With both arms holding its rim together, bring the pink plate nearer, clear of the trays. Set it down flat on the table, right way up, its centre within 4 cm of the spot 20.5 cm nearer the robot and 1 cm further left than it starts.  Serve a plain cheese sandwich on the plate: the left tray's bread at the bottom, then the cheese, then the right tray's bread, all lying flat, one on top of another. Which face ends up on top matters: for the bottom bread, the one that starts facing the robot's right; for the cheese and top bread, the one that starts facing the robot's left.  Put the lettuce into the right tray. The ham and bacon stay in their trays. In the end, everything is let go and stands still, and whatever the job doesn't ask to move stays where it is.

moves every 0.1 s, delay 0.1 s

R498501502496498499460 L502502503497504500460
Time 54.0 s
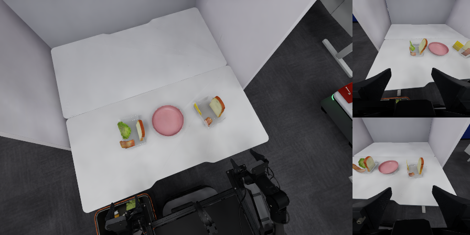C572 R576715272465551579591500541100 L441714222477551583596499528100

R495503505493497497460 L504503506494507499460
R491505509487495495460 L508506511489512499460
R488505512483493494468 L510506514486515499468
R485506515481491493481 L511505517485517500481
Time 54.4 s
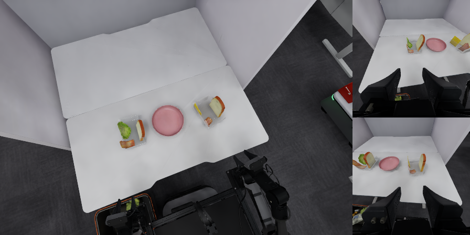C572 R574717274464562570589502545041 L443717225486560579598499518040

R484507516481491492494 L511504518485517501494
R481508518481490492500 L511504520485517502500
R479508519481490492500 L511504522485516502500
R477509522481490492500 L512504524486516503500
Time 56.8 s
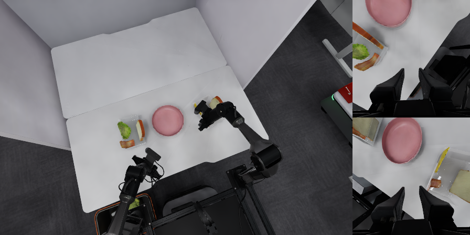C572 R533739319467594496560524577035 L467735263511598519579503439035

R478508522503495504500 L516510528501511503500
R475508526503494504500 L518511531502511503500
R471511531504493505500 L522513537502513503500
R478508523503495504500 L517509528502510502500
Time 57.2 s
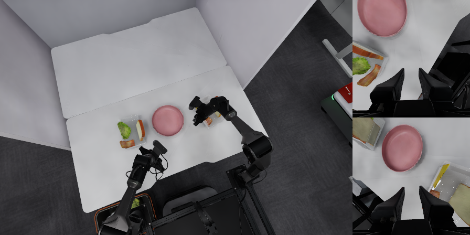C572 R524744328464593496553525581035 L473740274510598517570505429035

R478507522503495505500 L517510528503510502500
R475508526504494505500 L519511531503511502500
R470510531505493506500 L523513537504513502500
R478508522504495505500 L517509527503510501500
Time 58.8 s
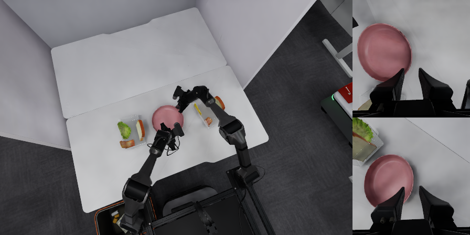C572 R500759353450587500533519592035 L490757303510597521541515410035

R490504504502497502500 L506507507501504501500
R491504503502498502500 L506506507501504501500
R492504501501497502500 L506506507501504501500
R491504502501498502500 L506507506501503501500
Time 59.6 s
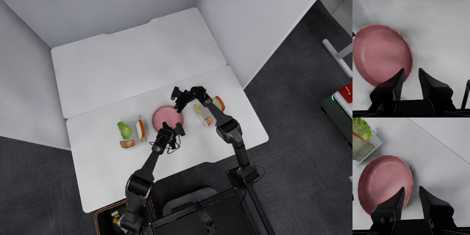C572 R497763354449586499530518594035 L491762305509597520537515408035

R496497501 L504499503
R496497501 L504499503
R496497501 L504499503
R497497502 L504499503
R497497502 L504499503
R498497501 L503499502
R499498501 L502499501
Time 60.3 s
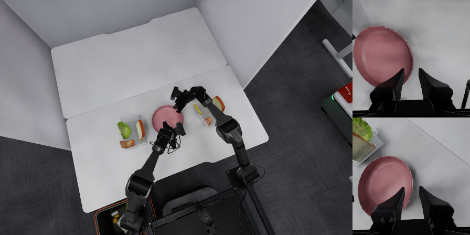C572 R496762354448585500529518594035 L492762306510597521536516408035

hold
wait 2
R494508501 L506509502
R489517502 L511518504
R486523502 L511523505
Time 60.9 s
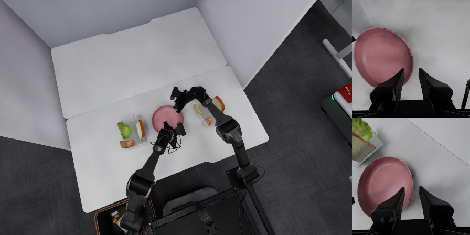C572 R495763355448585500529518594035 L493763306510597521535517408035

R485524502 L508525505
R489517501 L504518505
R493510502 L502511504
R497504502500501501495 L501505503501499499495
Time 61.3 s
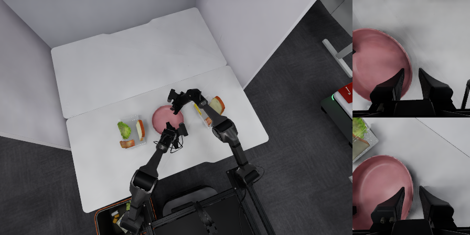C572 R491771354448585499528518594035 L496770308509597521534517407034

R498501502500502501495 L500501502501499499495
R499499501500502500490 L500500501500499499490
R500500501499501500490 L499501499499499499490
R501500500499501500490 L499501499499499500490
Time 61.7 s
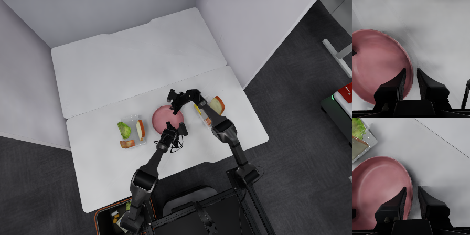C572 R490771355447585500528517594023 L496771308510597522534518408022

R501500500499501500490 L499501499499499500490
R501501499499501499490 L499501499499499500491
R502501499499501499492 L499501498499499500493
R501501499499500500494 L499501498499499500494
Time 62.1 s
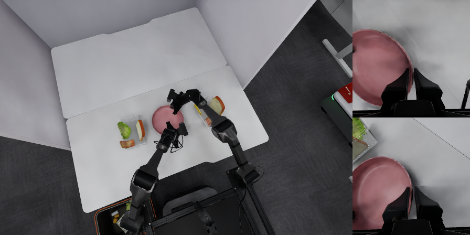C572 R490771355447585501528517594007 L496771309510597522534518408008

R502501499499500500495 L499501498499499500495
R502501498 L499500499500499499495
R501501497 L499500499500500500495
R501501497 L499500499500501500495
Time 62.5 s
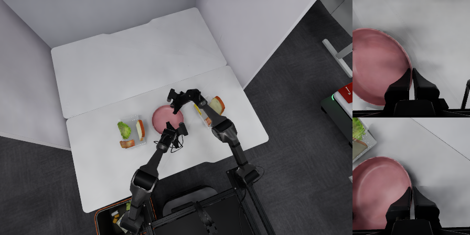C572 R491771356447585501529517594005 L496771308510597522536517408005

R502493492498500499505 L500492493500501500505
R504485486 L502484488
R508486473 L507485475
R510487462 L510488464
R511492456 L512493457
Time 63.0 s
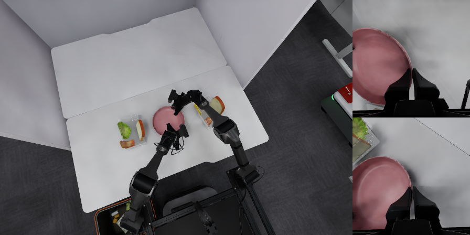C572 R493769351448585500530518594005 L497768304510597522535517408005

R510495455 L512497457
R510496455 L512499457500500500500
R510496456 L512499457
R507496467 L508499470
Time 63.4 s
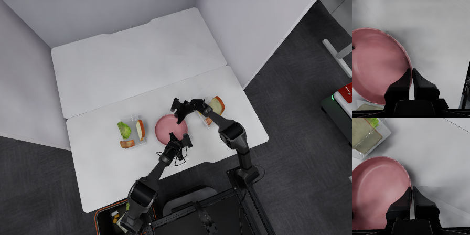C572 R498768335448586500530518594005 L502767288510597521535517408005

R507496467 L508499470
R508495464 L509498466
R510496457 L512498459
R506497467 L509499469
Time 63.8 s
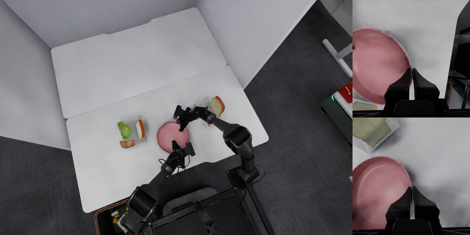C572 R501768324448585500530518594005 L506767277510597522535517408005

R507497467 L509499469
R508497464500499501500 L509499466500500500500
R510498458 L511499460
R509504461 L510506463
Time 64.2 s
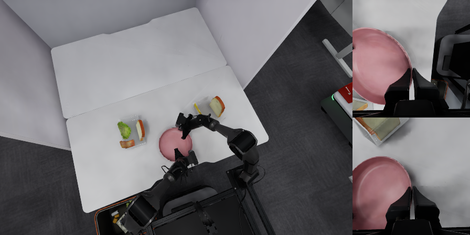C572 R505768313448585500530518594005 L509767266509597521536517408005

R507510466 L509512469
R504511479 L505514481
R501510488 L502512491
R500505495 L501507498
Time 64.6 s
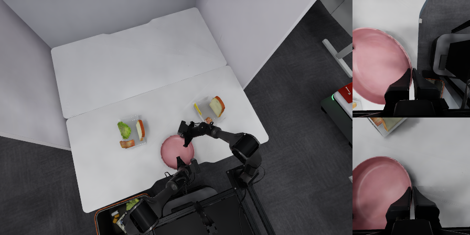C572 R506771306447585500529518594005 L511770258509597522536517408005

R500503497 L501505499
R501503496499500499524 L502504499500501499523
R501504496498500499524 L502503499500501499523
R501503496498500499514 L500503498499501500514
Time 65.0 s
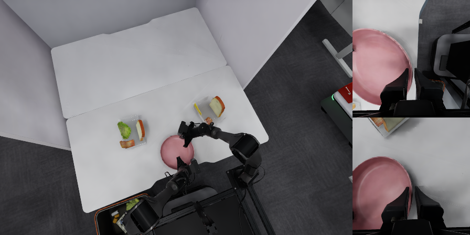C572 R506771306447584502529516594026 L512771259510597523535518408026

R502503497 L499503497
R502503497 L498503497
R502503497 L498503497
R502503497 L498502497
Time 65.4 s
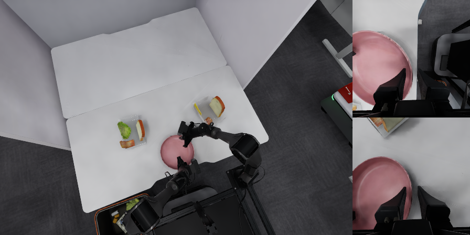C572 R506771306447585502530517594027 L512771259510597523534518408027

R506496497 L497488495499498500500
R510489497 L496473492500498499500
R510488496 L495471491
R511479495 L489464498502491498524
R513472495499501500500 L483459505503485497524
